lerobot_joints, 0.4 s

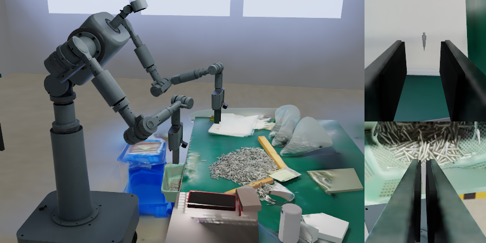R joints -7 82 28 -87 36 98 65, 369 -89 -2, 0 0 -100, -8 -100 0, 3. L joints -164 -91 114 -85 -11 110 -15, 560 317 68, 0 0 -100, -19 -98 0, 28. Camera 570 -1776 821, -9 93 -34, 99 10 0
{"right_j1.pos": -7.2, "right_j2.pos": 82.2, "right_j3.pos": 28.2, "right_j4.pos": -87.2, "right_j5.pos": 36.0, "right_j6.pos": 98.5, "right_j7.pos": 65.4, "right_grip.pos": 3, "left_j1.pos": -164.0, "left_j2.pos": -90.9, "left_j3.pos": 114.3, "left_j4.pos": -84.5, "left_j5.pos": -11.1, "left_j6.pos": 110.4, "left_j7.pos": -15.2, "left_grip.pos": 32}

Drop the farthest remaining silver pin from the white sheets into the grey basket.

{"right_j1.pos": -7.3, "right_j2.pos": 82.2, "right_j3.pos": 27.6, "right_j4.pos": -86.2, "right_j5.pos": 36.1, "right_j6.pos": 97.4, "right_j7.pos": 63.9, "right_grip.pos": 0, "left_j1.pos": -164.0, "left_j2.pos": -90.9, "left_j3.pos": 114.3, "left_j4.pos": -84.5, "left_j5.pos": -11.1, "left_j6.pos": 110.4, "left_j7.pos": -15.2, "left_grip.pos": 31}
